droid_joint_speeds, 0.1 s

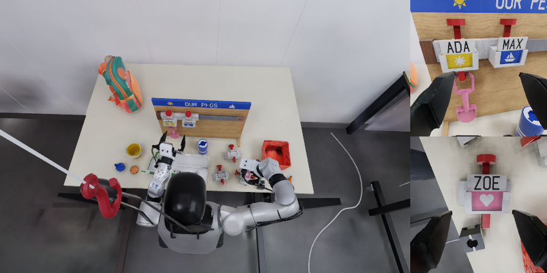R joints 51 -117 -36 -9 47 15 50, 218 -252 67, 6 25 -97, 96 -27 -1, 69. L joints -21 11 -4 -53 -15 56 11, 333 95 209, 98 -21 6, -21 -98 -1, 73. Camera -107 -45 1069, 46 1 -89, 4 -100 1

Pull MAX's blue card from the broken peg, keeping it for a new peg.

[-0.01, 0.00, 0.04, 0.00, -0.01, -0.02, -0.01, 0.14, -0.07, -0.10, -0.61, 0.30, 0.38, -0.40, 0.64, 0.11]
